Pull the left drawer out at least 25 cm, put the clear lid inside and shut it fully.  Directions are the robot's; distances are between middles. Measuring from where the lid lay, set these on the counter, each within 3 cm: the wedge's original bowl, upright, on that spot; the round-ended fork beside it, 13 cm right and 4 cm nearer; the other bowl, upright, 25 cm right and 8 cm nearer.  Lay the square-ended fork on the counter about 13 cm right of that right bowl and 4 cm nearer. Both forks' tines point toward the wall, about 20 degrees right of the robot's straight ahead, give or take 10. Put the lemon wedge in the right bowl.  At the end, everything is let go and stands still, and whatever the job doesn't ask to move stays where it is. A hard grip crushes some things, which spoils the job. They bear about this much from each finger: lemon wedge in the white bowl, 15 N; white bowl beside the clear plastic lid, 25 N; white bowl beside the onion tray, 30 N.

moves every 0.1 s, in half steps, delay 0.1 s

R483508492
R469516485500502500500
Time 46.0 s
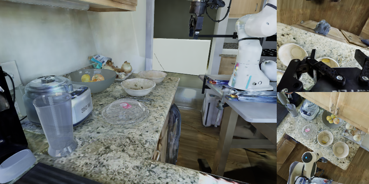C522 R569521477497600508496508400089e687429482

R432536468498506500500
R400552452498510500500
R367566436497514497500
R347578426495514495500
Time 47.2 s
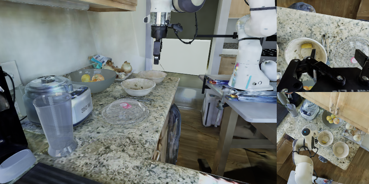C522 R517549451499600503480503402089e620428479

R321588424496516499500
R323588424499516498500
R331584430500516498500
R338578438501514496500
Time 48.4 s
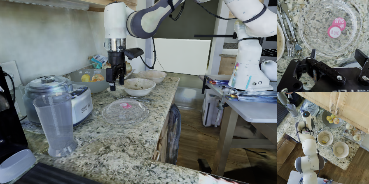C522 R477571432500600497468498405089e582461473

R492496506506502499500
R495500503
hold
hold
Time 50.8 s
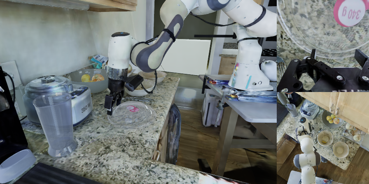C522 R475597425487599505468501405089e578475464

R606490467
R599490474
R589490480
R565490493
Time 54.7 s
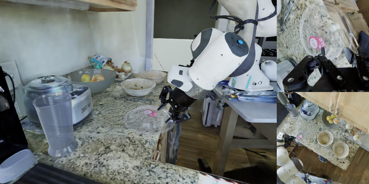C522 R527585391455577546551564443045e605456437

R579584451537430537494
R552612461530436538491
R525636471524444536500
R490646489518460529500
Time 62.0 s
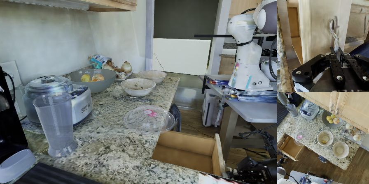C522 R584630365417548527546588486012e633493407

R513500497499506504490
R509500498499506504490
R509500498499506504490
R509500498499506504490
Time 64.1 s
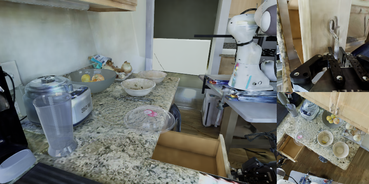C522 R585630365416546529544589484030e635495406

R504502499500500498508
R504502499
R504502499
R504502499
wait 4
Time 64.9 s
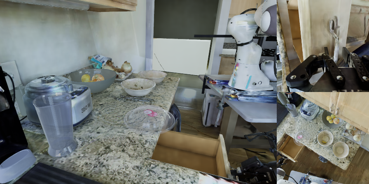C522 R586630364416547529544588484038e635495406

R515490495
R528482492
R537442490501500502500
R537402490
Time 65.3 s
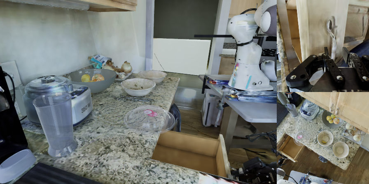C522 R589630363417548528545588484038e636493406

R522352501504502509500
R507318514506502510500
R480308541509502512500
R458310564511502515500
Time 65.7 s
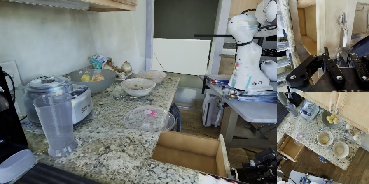C522 R590608360414543527540590485038e637480409

R426350600512504517500
R399390624512504519500
R379434640512504519500
R371462642511500523500
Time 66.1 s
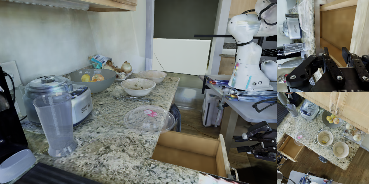C522 R578593373411534531532594489038e636468413

R370482636509498523500
R372492628507498522500
R377504605504498519500
R380516583504498519500
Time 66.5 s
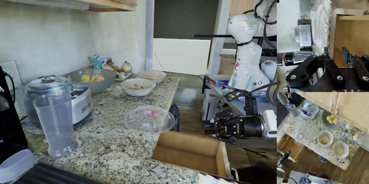C522 R556592394408520533520598495038e629468415

R403524557503498515500
R422526537501498513500
R454520514498498508500
R474512498
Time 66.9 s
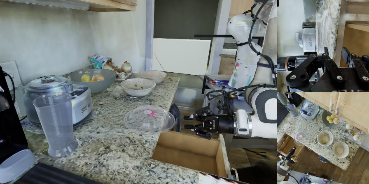C522 R546595402407515533514599497038e626471415

R486506491
R488502489
R490500491
R491500494
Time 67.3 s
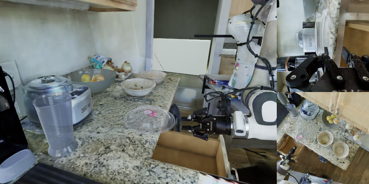C522 R545595401406514532514599496038e625472414

R492502498
R496502501
hold
hold
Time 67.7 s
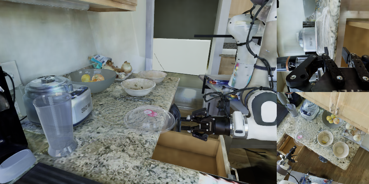C522 R544596401406514532513599495038e625473414

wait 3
R489500504
R478502507
R464504512
R455506516
R455506516
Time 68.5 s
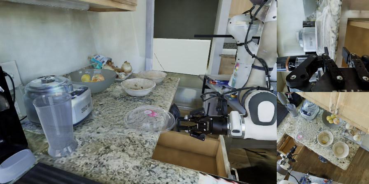C522 R540596402406514531513599495038e624473415

R457506517
R473504510
R487504505
R496504501
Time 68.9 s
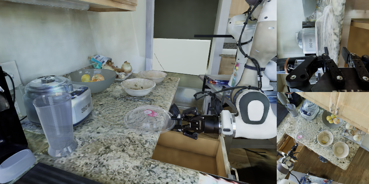C522 R535596404406514532513599495038e621474415

hold
hold
hold
R500500500502500500462
R500500500502500500462
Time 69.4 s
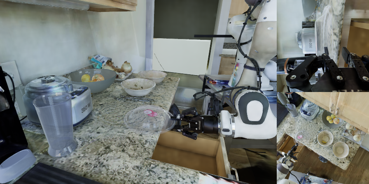C522 R535596404406514532513599495030e621474415

R500500500502500500464
R500500500500500500474
R500498500500500500484
R502502500500500498490
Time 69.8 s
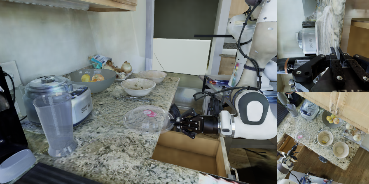C522 R535596403406513532513599495010e621474415

R504502501500500498490
R502502500500500498490
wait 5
R503502503
R504502501
hold
R504482499
R507464496
R525430481
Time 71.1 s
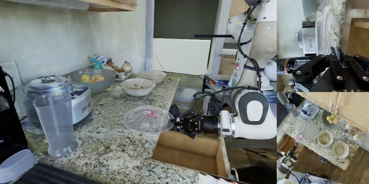C522 R535596403406514532513599495010e621472416

R541398466501500496490
R576398438497502493490
R609406420496504489490
R634426408494506488490
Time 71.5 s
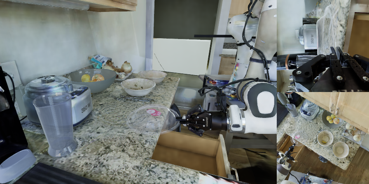C522 R542587393407520530519598494010e624465418

R645440404496504489490
R640450411498506491490
R629458415500506492490
R597464434499508496490
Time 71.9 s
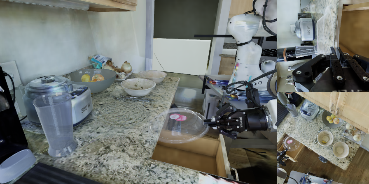C522 R564582377409530527529595491010e631459420

R570470453500508498490
R537476480501510502490
R515480499503510503490
R504484509503510505490
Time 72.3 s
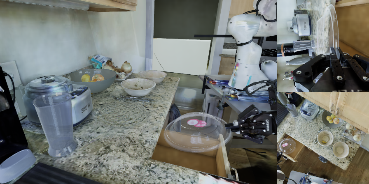C522 R573580369410534527532594490010e634458419

R503484513503510505490
R503486513503510507490
R503486513503510507490
R502486509503508505490
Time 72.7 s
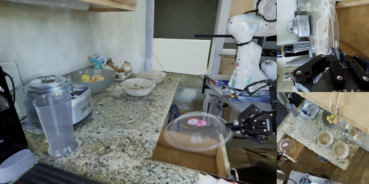C522 R573579370410533529531594490010e635458419

R503490503503504505490
R502494500
hold
hold
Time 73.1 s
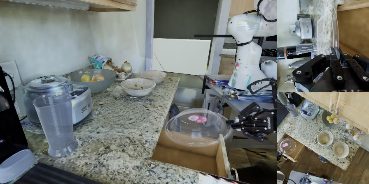C522 R574578371410531531529595490010e636458419

R498504500
R498504500
hold
hold
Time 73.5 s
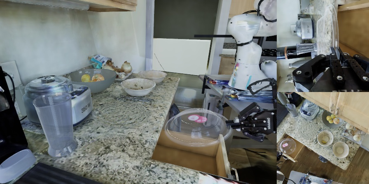C522 R573578371410531531529595490010e636459418

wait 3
R502508500497500493490
R502514499495500487490
R507532496488500471490
R512546494484500455490
R504556499480500444490
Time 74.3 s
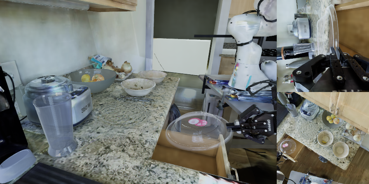C522 R574584369414542530540591486010e633458420

R499558506479500440490
R475558521484500453490
R455556533487500466490
R442558538493498478490
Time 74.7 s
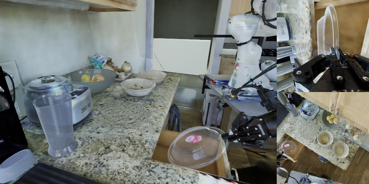C522 R570592370425560528557580480010e626457423

R434560536495496487490
R429564531496494491490
R426568528497494495490
R423568521497494497490
